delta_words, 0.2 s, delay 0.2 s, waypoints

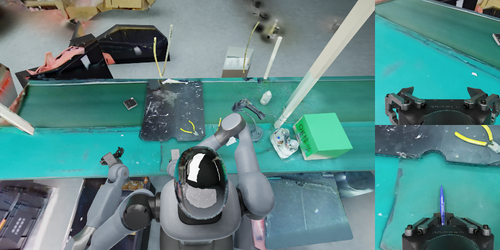R -88 1218 431, -5 88 47, 99 0 11, 9. L -499 1147 459, -48 61 63, 79 -1 61, 102. Camera 1230, -2 87 49, 100 2 0

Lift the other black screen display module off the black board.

R right 0 tipaway 0 close 9 L right 20 away 130 tipnear 1 open 1
